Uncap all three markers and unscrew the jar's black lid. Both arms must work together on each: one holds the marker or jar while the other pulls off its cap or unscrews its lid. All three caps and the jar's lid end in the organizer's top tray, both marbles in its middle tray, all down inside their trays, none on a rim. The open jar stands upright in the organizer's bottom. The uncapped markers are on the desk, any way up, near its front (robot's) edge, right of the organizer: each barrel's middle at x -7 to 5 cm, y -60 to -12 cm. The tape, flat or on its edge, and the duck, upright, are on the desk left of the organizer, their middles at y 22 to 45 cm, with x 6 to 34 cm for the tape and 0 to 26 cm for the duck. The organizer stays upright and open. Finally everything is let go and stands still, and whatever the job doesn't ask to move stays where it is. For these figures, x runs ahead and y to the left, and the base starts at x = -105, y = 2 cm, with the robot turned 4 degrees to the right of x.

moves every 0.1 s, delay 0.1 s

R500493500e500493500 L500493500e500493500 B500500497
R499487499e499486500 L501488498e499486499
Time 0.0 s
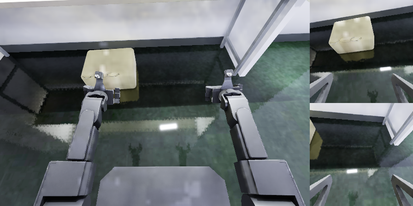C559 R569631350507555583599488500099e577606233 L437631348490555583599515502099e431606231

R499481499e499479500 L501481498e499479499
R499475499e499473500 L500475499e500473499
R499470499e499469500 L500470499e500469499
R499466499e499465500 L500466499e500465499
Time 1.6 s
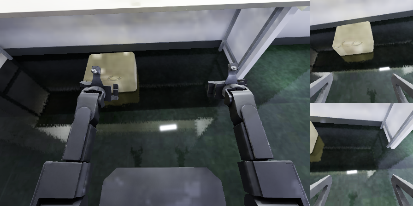C560 R571625348509555583599488497099e579608232 L440626348492556582599514501099e430608232

R500468502e492436499 L499466501e508436498
R500472502e492439499 L499469501e508439498
R500467502e492435499 L500465502e508435498
R500471502e492438499 L499468501e508439498
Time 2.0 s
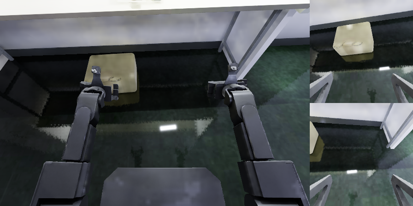C559 R573628349508556583599488498099e582611233 L442629348491557582599514502099e434611232

R500473502e492441499 L500470502e508441497
R500470502e492437499 L500467501e508438497
R500472502e492440499 L499471501e508440497
R500469502e492436499 L500466501e508437497
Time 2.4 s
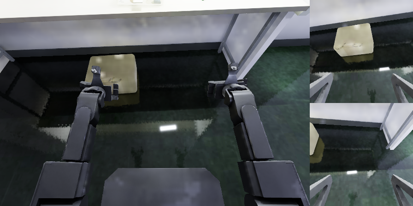C559 R571624349508555583599488498099e579607233 L439625348491556582599514501099e430607232

R500472502e492439499 L499469501e508440497
R500467502e492435499 L499465501e508436497
R500471502e492438499 L499468501e508439497
R500473502e492441499 L500471502e508441497
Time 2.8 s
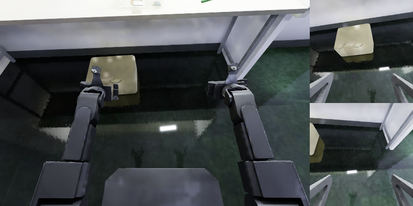C559 R573623351509556583599488498099e581606234 L441624350491557582599514501099e432606234

R499470502e492437499 L499467501e508437497
R500473502e492440499 L499471501e508441497
R499469502e492436499 L499467501e508437497
R500472502e492439499 L499470501e508440497
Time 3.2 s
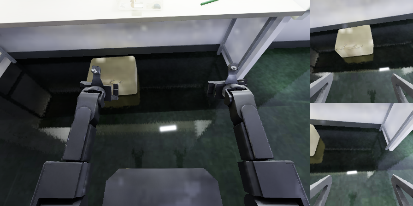C558 R575621351508555583599488498099e584605235 L444623350491556582599514501099e435605234

R500467502e492435499 L499466501e508435497
R500471502e492438499 L499468501e508439497
R500473502e492441499 L499471502e508441497
R500470502e491438499 L499467501e508438497
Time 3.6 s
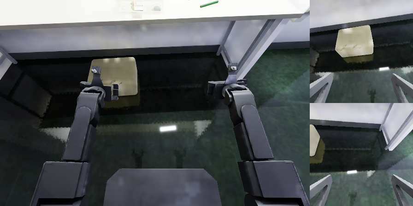C559 R570626348509555583599488497099e577609231 L438627348492556582599514500099e429609232

R500473502e492440499 L500471501e508441497
R500469502e492437499 L499467501e508436497
R500472501e492439499 L499470501e508439497
R500468502e492436499 L499465501e508436497
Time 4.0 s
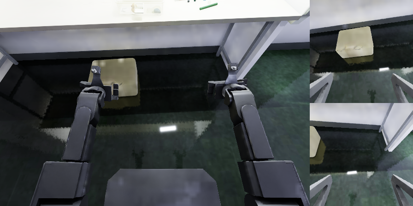C559 R571622354508555583599488499099e580606238 L440623352491556582599514502099e432605236

R500471502e492439499 L499468501e508439497
R500474502e492441499 L499471502e508441497
R500470502e492438499 L499467502e508438497
R500473501e492441499 L500471501e508441497
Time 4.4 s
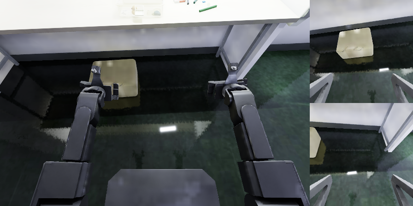C559 R570623349509555583599488498099e578607233 L438625349492556583599514501099e429607233

R500469502e492437499 L499467501e508437497
R500472502e491440499 L499470501e508439497
R500468502e492436499 L499466501e508436497
R500471502e492438499 L499469501e508439497
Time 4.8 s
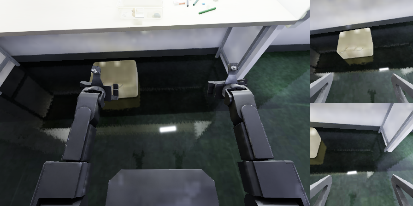C559 R573624350508555583599488498099e582607233 L441625348491556582599514501099e433607232

R500474502e491442499 L499471502e508441497
R500470502e491438499 L499467501e508438497
R500473501e492441499 L499471501e508441498
R500469502e491437499 L499467501e508437497
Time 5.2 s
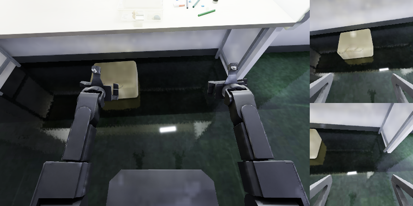C559 R573623350508555583599488498099e581606234 L441624349491556582599514501099e433606233

R500472502e492440499 L499470501e508440497
R500468502e491436499 L500466501e508436497
R500471502e491439499 L499469501e508438497
R500474502e491442499 L500471502e508442497
